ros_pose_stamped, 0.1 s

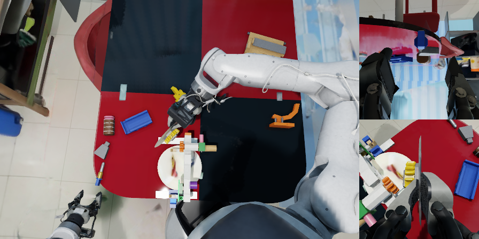R 382 -106 253, -10 83 -54, 99 13 2, 2. L 408 292 58, 42 -50 -76, 77 64 0, 61. Camera 253 -33 994, 17 -14 -97, -64 -77 0
right_pose: {position: {x: 0.3824, y: -0.1056, z: 0.2535}, orientation: {x: -0.578, y: -0.662, z: -0.321, w: 0.353}}
right_gripper: {position: 0.0022}
left_pose: {position: {x: 0.4083, y: 0.2919, z: 0.0584}, orientation: {x: 0.397, y: 0.849, z: -0.149, w: 0.315}}
left_gripper: {position: 0.0612}

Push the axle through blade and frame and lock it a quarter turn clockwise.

right_pose: {position: {x: 0.3736, y: -0.0822, z: 0.2458}, orientation: {x: -0.519, y: -0.714, z: -0.291, w: 0.368}}
right_gripper: {position: 0.0000}
left_pose: {position: {x: 0.4086, y: 0.2922, z: 0.0587}, orientation: {x: 0.396, y: 0.849, z: -0.148, w: 0.316}}
left_gripper: {position: 0.0604}
